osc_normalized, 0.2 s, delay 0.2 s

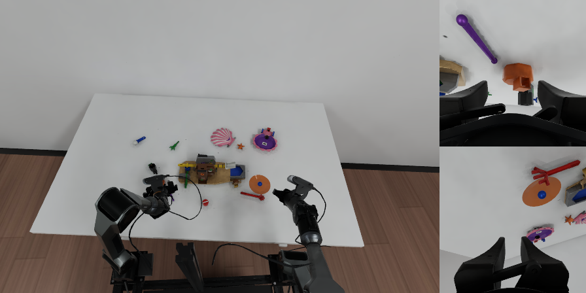R 240 -310 161, 63 -5 -77, 34 91 22, 19. L 327 221 45, 73 19 -66, -27 96 -3, 63. Camera -156 -22 1053, 57 -2 -82, 1 -100 3

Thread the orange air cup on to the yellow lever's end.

[-0.050, -0.066, 0.029, -0.133, -0.076, -0.006, 0.63, -0.004, -0.013, 0.007, -0.006, 0.001, -0.007, -0.28]
